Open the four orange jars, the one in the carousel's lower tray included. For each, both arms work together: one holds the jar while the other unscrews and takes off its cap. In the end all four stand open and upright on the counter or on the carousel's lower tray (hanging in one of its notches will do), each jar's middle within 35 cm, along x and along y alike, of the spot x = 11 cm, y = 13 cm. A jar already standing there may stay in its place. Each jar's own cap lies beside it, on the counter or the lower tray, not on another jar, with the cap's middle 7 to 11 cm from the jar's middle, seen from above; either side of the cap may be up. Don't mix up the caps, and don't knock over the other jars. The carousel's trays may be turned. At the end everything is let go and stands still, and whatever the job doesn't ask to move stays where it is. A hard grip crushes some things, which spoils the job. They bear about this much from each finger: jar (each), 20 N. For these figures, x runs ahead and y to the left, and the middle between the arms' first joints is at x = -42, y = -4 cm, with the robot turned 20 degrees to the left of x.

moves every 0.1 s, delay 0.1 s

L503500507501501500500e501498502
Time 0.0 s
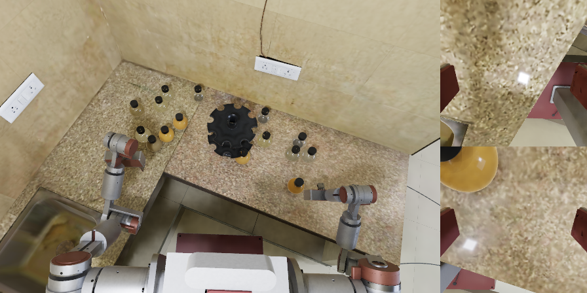C564 R615800334500597525600500499084e630784261 L402794362500600501600500501085e395771301

L510499526504505498500e504493510
L520500549508509497500e508488517
L528498567511511496500e512482524
L533495576513514496500e515478528
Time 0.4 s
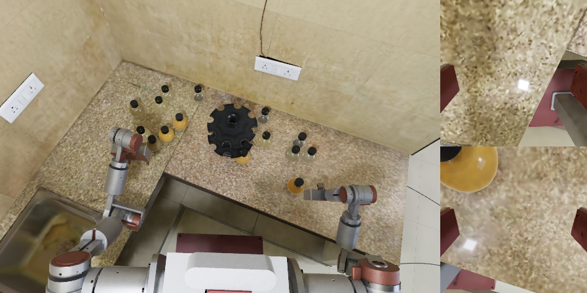C564 R615800334500597525600500499084e630784261 L410796380505599510599496490085e399767307

L535492579514515497500e516475528
L535490575514514499500e515474527
L531488565513512500500e514476523
L524488550511510500500e511481518
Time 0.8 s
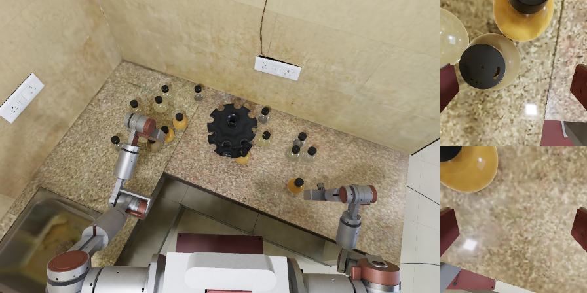C564 R615800334500597525600500499084e630784261 L426794410511595528595498468085e405759316

L514491530507506500500e506488511
L504493512503502500500e501494505
L499495503
L498496501
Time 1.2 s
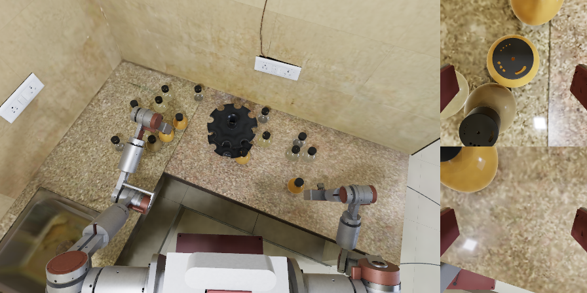C564 R615800334500597525600500499084e630784261 L430793417513594533593500463085e407755319

L498496501
L498496501
L499497500
hold
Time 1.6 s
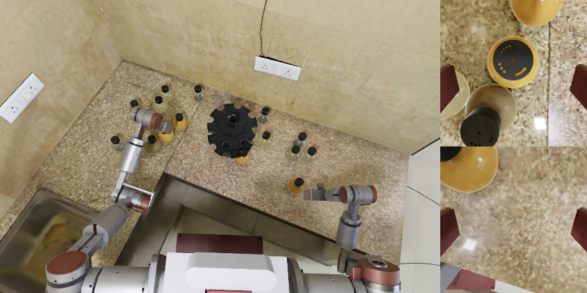C564 R615800334500597525600500499084e630784261 L430793418513593533593500463085e407755319

hold
L500505503500500499495
L501511505500500499495
L502513505499500500490
L502512504499500500490
L501510504500500500490
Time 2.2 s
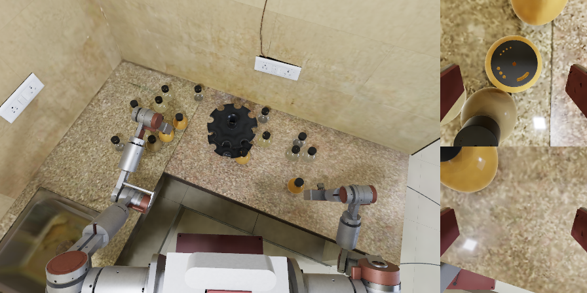C564 R615800334500597525600500499084e630784261 L430797419513594532593499463074e407755320

L501510503500500500490
L501509503500500500490
L501507503500500500490e494499501
L501507503500500500490e494499501
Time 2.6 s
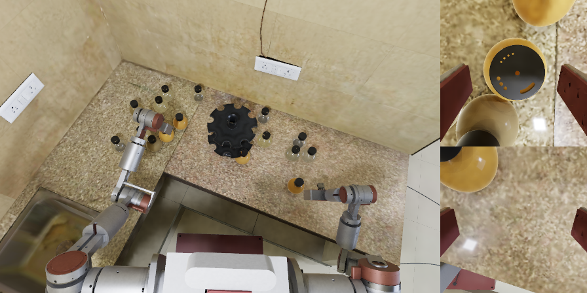C564 R615800334500597525600500499084e630784261 L432801421514594532593499462061e407754320

L500506502500500500490
L501505501500500500490
L501504502500500500490
L500503502500500500490
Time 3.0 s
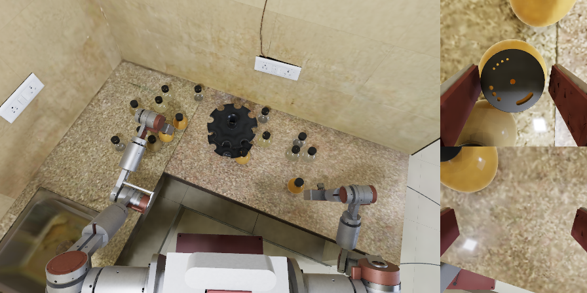C564 R615800334500597525600500499084e630784261 L432803421514594532593499463047e407754320

L500501501500500500490
L500500500500500500490
L500500500500500500490
L500500500500500500495
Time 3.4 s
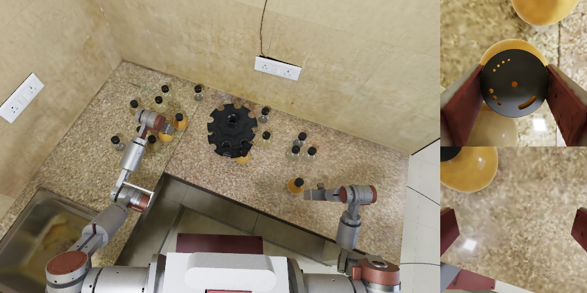C564 R615800334500597525600500499084e630784261 L431804422514594532593499463041e407754320

L500500500500500500495
L500490500500500500495
L500480500500500500505
L500486500
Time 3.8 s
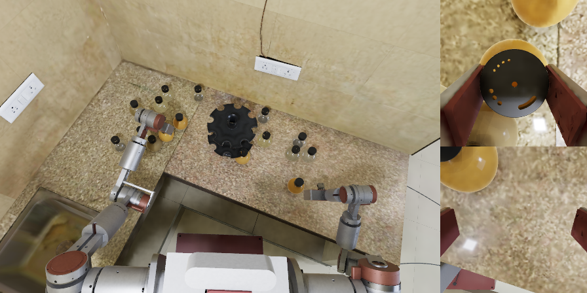C564 R615800334500597525600500499084e630784261 L431800422514594532593499463041e407753321

L500496500
hold
hold
L508501493500504500500e500504497
L529503475500517501500e500514490
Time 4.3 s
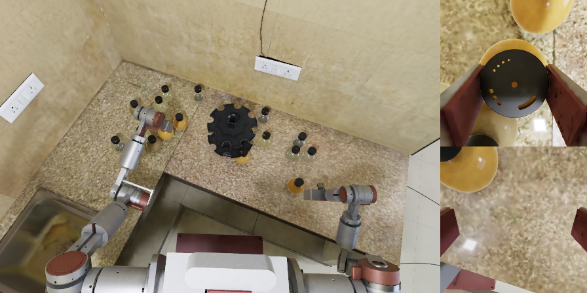C564 R615800334500597525600500499084e630784261 L433798421515593532592499461041e407754320

L552506450499533502500e500523481
L566507428499543501500e500529475
L566506416500545499500e500530471
L554505421500540498500e500526474
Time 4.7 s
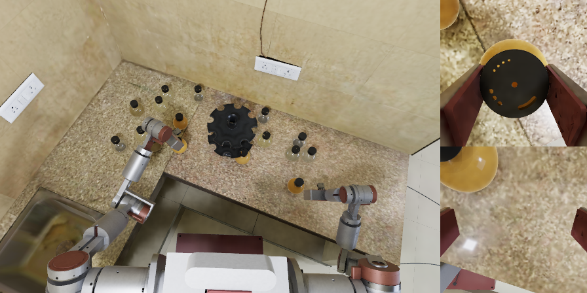C564 R615800334500597525600500499084e630784261 L458799394529594520555500416041e407763313

L533504446499526499500e501516483
L512503477499509500500e501506493
L503500495
hold
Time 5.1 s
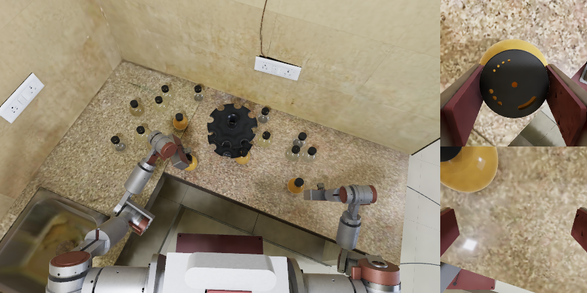C564 R615800334500597525600500499084e630784261 L466801379534593512535499406041e407768307

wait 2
L499503501
L499505501
L500506500
L500507500
L500504500500501500520
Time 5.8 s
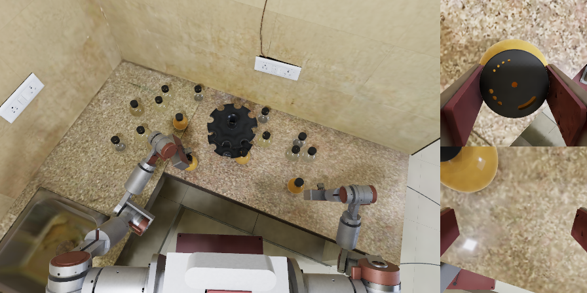C564 R615800334500597525600500499084e630784261 L466802380534593512535499406041e406768307

L500501500500501500520
L500500500500500500508
hold
hold
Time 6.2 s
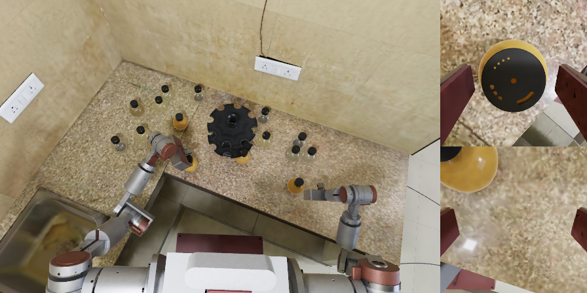C564 R615800334500597525600500499084e630784261 L466803380534593512534499406060e406768307

hold
L496484498
L492468497
L494470499
L498479500
L500490500
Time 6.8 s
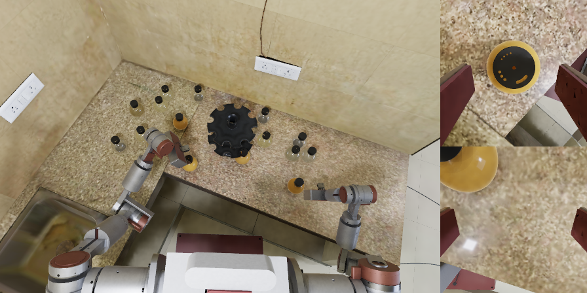C564 R615800334500597525600500499084e630784261 L463793379533594512534499406060e406766309

L500497500
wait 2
L501500500500501500500e500500500
L502500500501505501500e500498502
L504500500503510503500e499496504
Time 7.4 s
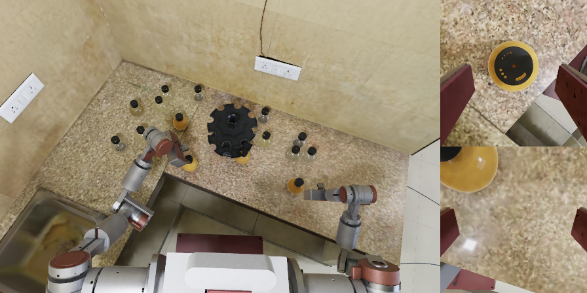C564 R615800334500597525600500499084e630784261 L464791379534593512532500405061e406765311

L506499500504514504500e499494507
L507499500504518504500e498491509
L507499500504522505500e498489511
L507500500505525507500e498487512
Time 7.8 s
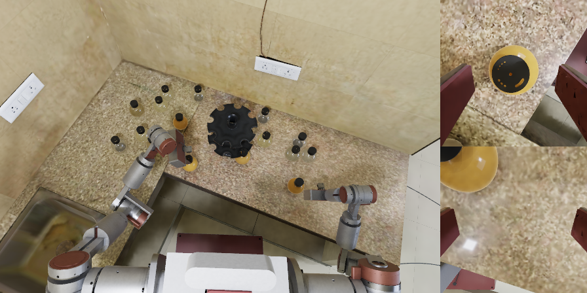C564 R615800334500597525600500499084e630784261 L467791378530595508504508400061e406762314

L506500500506527507500e498486513
L505500500505529507500e498485513
L504500500505530508500e498484514
L503500500505531508500e498483514
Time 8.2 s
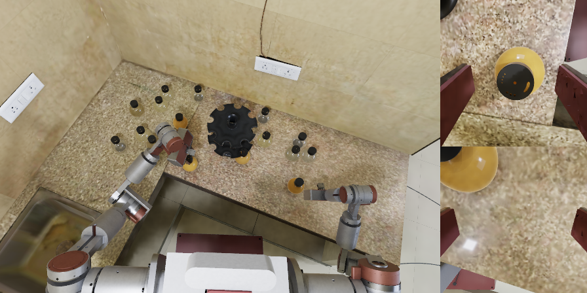C564 R615800334500597525600500499084e630784261 L469792378523597505460514409061e405756319

L501501500504531508500e498483514
L499502501503530508500e498482514
L498502501502530507500e498482513
L496502501502528507500e498483512
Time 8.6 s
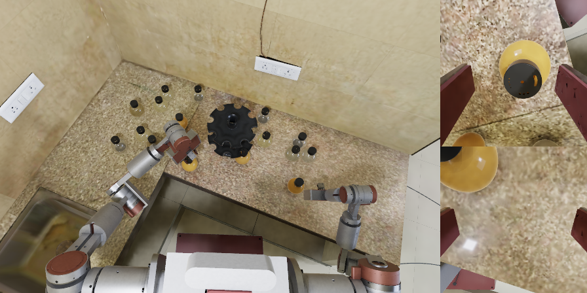C564 R615800334500597525600500499084e630784261 L469793378513599502422512438061e404749325

L495501502501526507500e498484511
L494501502501524507500e499485510
L494501502500521506500e499487508
L494501502500517505500e499489507
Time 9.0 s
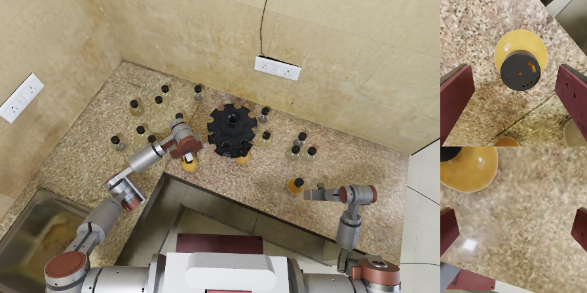C564 R615800334500597525600500499084e630784261 L466793378504600500404504471061e404743329

L495500501500514503500e498491505
L496500501500510502500e498493504
L497500501500505502500e500496502
Le501498501
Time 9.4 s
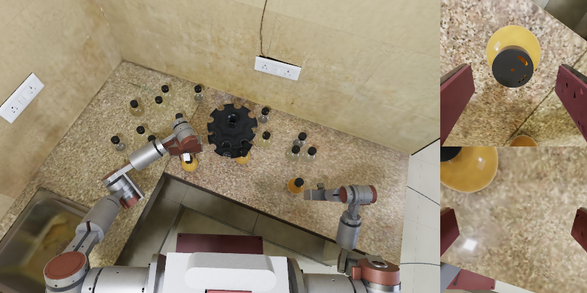C564 R615800334500597525600500499084e630785261 L465793379500600500401500485061e403740330

hold
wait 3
R496503501501501500500e496502497
R483512503502505501500e485506490
R466523504504511503500e470511480
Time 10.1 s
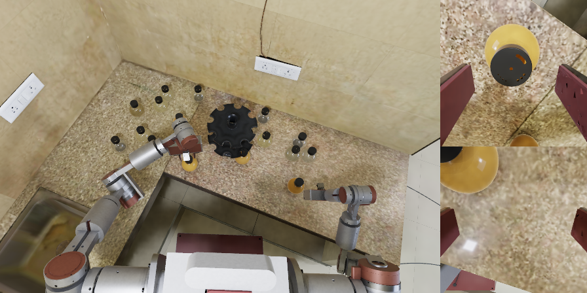C564 R613802335501596526600501495084e626786258 L465793379500600500401500486061e403740330

R452529504506514504500e456514470
R440529502509516505500e447513462
R431524499511518507500e441509455
R426516496512517508500e438503452
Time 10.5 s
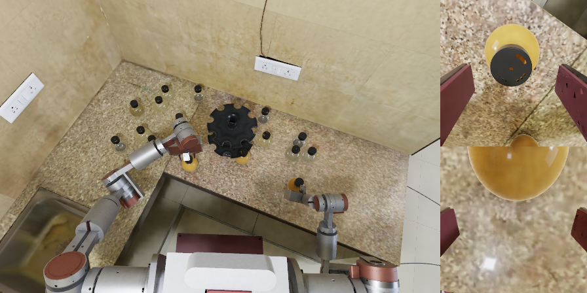C564 R589814337502592539595510471084e607790245 L465793379500600500401500486061e403740330

R426505495512516509500e439497453
R431494495512514510500e443492457
R441487496511512510500e452489462
R456486497509509508500e464489471
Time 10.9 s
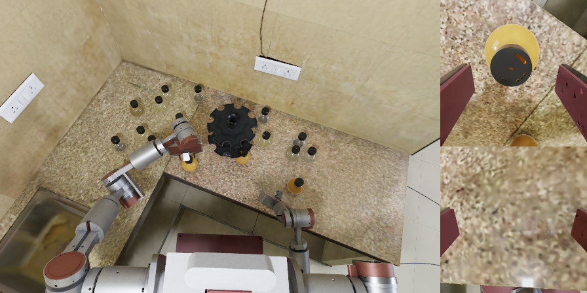C564 R561812337500584555584530454084e585788229 L465793379500600500401500486061e403740330

R474490498506505505500e479492482
R490496498502502502500e492497492
R498499499
hold
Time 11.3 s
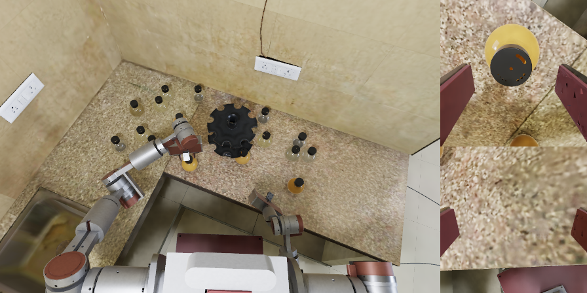C564 R554810337499581559581535453084e578786223 L465793379500600500401500486061e403740330

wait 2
R495499504501498500500e502501502
R480497512504492500500e503502508
R460492522508486500500e505504515
R442489529512480500500e507505523
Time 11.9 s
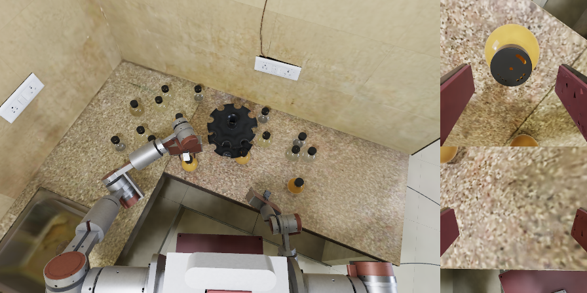C564 R546808342493577563585538464084e579787227 L465793379500600500401500486061e403740330

R427487532515475500500e509506530
R416486530517472499500e511505536
R411487525518470498500e512504541
R413490519519470498500e513502545
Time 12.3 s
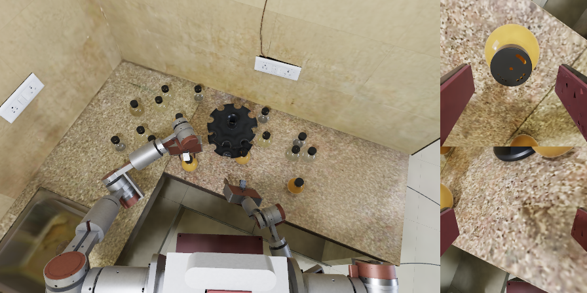C564 R511802354466561572591539510084e583789241 L465793379500600500401500486061e403740330

R419495513519472498500e515500547
R429501509518474497500e515498548
R442506509518477497500e515495548
R456510511517480497500e516493546
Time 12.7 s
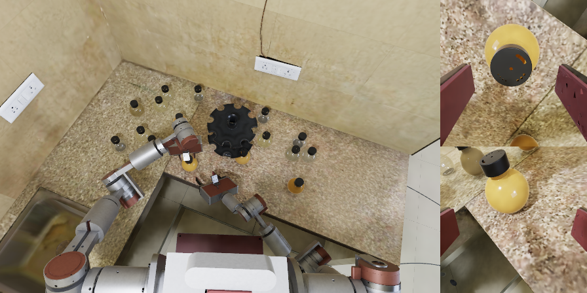C564 R480802359440543567580526554084e590788259 L465793379500600500401500486061e403740330

R471513515516484496500e515490544
R483514519514488496500e514489540
R493513521513491496500e512489534
R500510521511494497500e510490527
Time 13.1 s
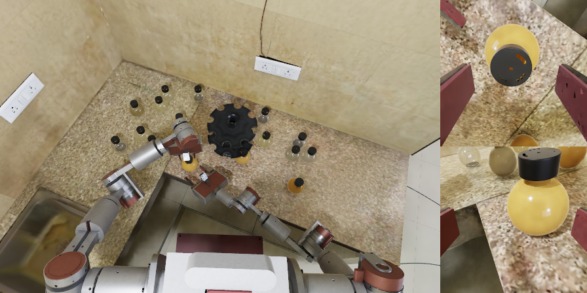C564 R472808366430534563569508572084e595784275 L465793379500600500401500486061e403740330

R502507517508496498500e508492520
R502504511504498498500e504495512
R501501504e502498505
hold
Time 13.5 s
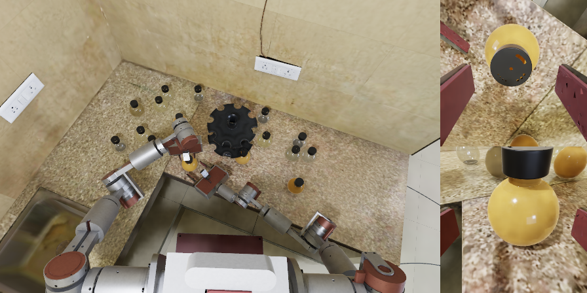C564 R472810371428531563566501575084e598782281 L465793379500600500401500486061e403740330

hold
hold
hold
R500504505
R499508509
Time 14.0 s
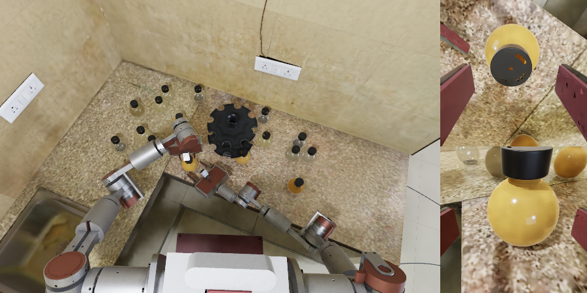C564 R472811372429531563566500575084e598781283 L465793379500600500401500486061e403740330

R498508510500499501500
R498505507
R496503507
R493503506
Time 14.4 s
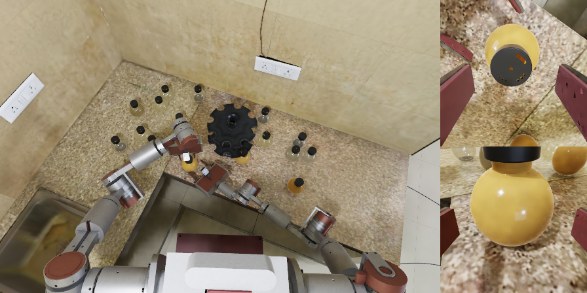C564 R472814375428531562566501576084e597779286 L465793379500600500401500486061e403740330

R492502506e488499500
R493502505e489499499
R493502504
R494502504
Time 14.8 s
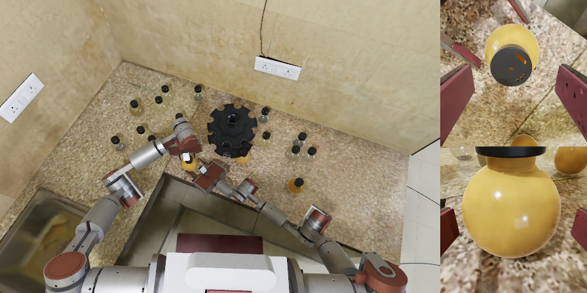C564 R469815378428531562566501576084e594778287 L465793379500600500401500486061e403740330

R495501503
R496501503
R496501503
R496501503
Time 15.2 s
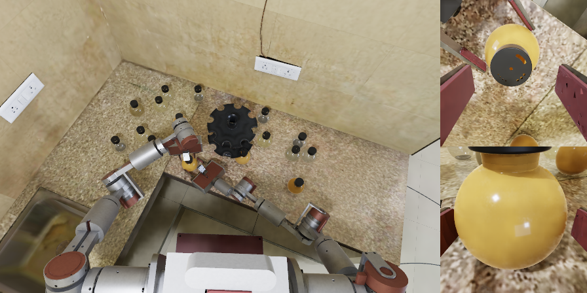C564 R468816379428531562566501576084e591777289 L465793379500600500401500486061e403740330

R497501503
R497501502
R497500502
R497500502
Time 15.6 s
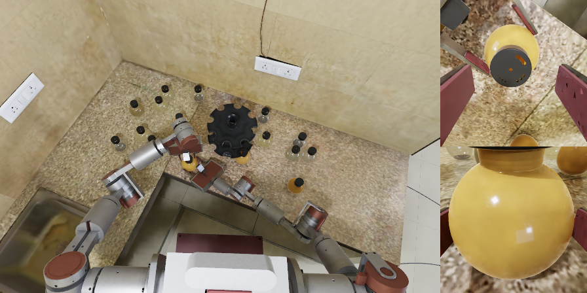C564 R467817380428531562566501576084e590776290 L465793379500600500401500486061e403740330

R498500502
R498501501e495501497
R498500501e495501497
R498501501
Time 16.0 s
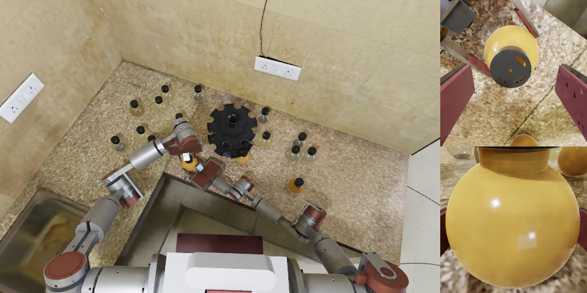C564 R466817381428531562565501576084e589776291 L465793379500600500401500486061e403740330

R498501501
R498500501
R498500502
R498500502
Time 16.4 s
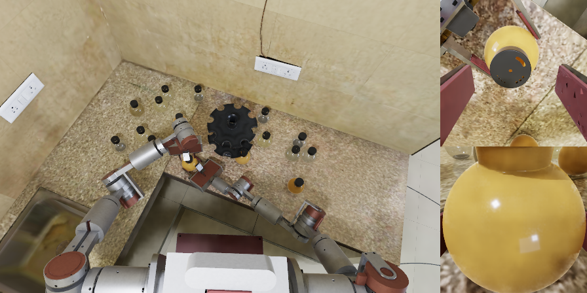C564 R465817381428531562566501576084e588775291 L465793379500600500401500486061e403740330

R498500501500500500495
R498500501500500500495
R498500501500500500491
R499500501500500500495
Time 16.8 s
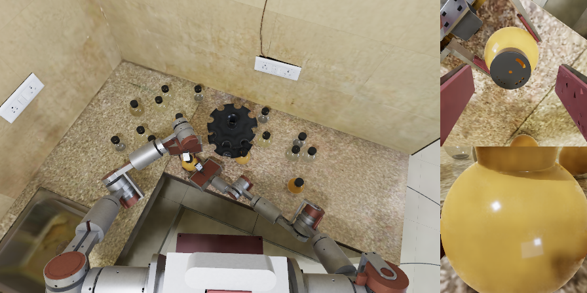C564 R464817382428531562566501576082e587775291 L465793379500600500401500486061e403740330

R499500500500500500495
R499500500500500500495
R500500500500500500506
hold
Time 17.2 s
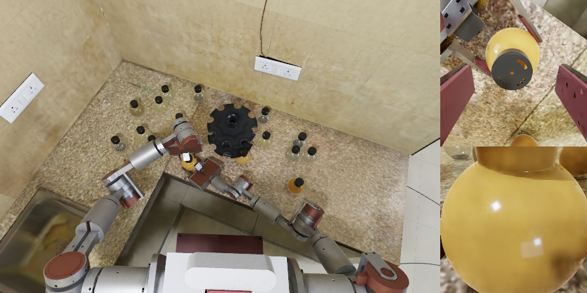C564 R464817382428531562566501576082e587775292 L465793379500600500401500486061e403740330

hold
L500506501
L500511503
L500512503499501500500
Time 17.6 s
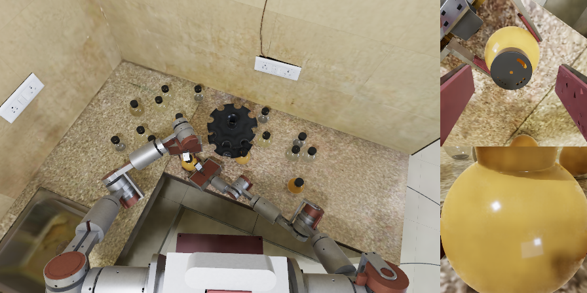C564 R464817382428531562566501576082e587775292 L464795380500600500401500486061e404740330

L500510503e508510495
L500509503e509512494
L501508501
L501507500
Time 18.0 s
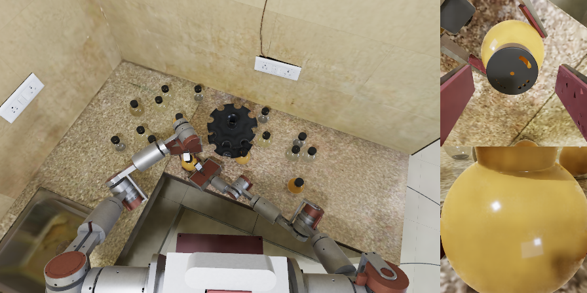C564 R464817382428531562566501576082e587775292 L464799381499600499401499487061e406743329

L500506500
L500506500
L500506500
L500506500e504508495
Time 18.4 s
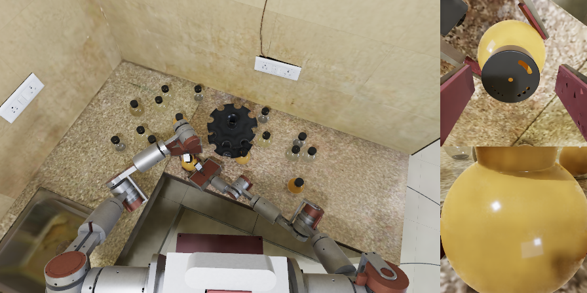C564 R464817382428531562566501576082e587775292 L464802381500600499401499487061e406744328

L500504500e505508495
L501504500500500499495
L500504500500500500495
L500504500500500500490
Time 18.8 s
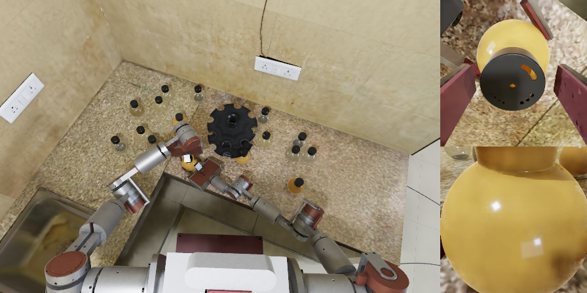C564 R464817382428531562566501576082e587775292 L464803381500600499401500487057e407746327

L500503500500500500490
L500501500500500500490
L500500500500500500490
L500500500500500500490
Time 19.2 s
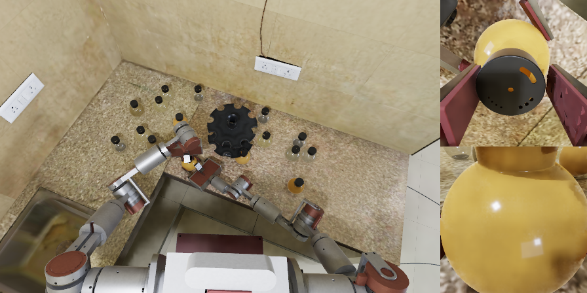C564 R464817382428531562566501576082e587775292 L465804381500600500401500487043e407746327

L500500500500500500490
L500500500500500500490
L500500500500500500495
L500500500500500500495
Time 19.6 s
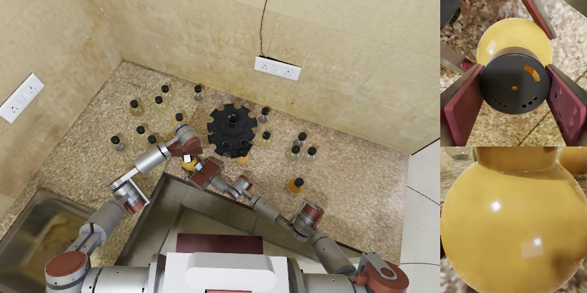C564 R464817382428531562566501576082e587775292 L465804381501600500401500487041e407747326

L500500500500488500495
L500500500500476500505
L500501499500464500500
L500501499500457500500
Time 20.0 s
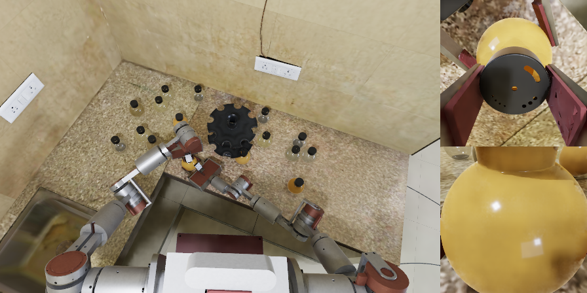C564 R464817382428531562566501576082e587775292 L465804381500600500411500454041e410749325

L501501499500456500500
L501500500500455500500
L501500500499466500500
L501499500500478500500
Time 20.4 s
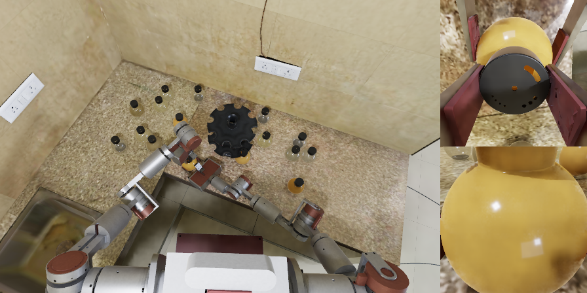C564 R464817382428531562566501575082e587775292 L465804381500600499454499411041e415753322

L501498500500481500500e500500500
L501498499500481500500e498498501
L500497499500482500500
L500497500500481500500
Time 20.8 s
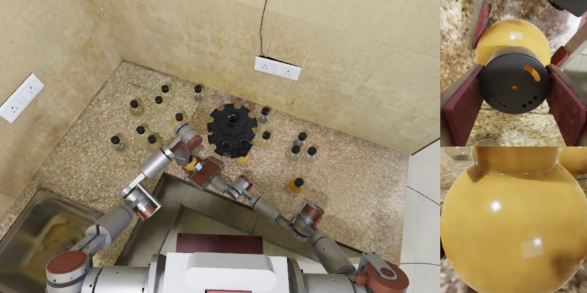C564 R464817382428531562566501575082e587775292 L464804381500600499482499402041e417753321

L500495500500481500500
L501494500500481500500
L501496500500489500500e498497502
Le494497503
